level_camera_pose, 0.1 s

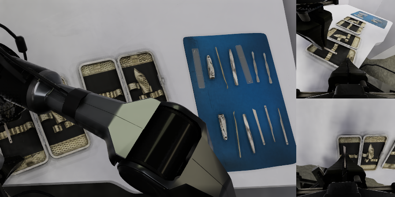R -81 803 241, -2 100 1, 92 2 40, 4. L -53 834 166, 60 60 53, 72 -11 -68, 0. Camera 851, 21 92 34, 97 -22 0
R480701310498600501592502540004 L487708292560560553572489432000

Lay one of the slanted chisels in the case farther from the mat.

R478701309499600501591500541000 L486711291557564552573489433000
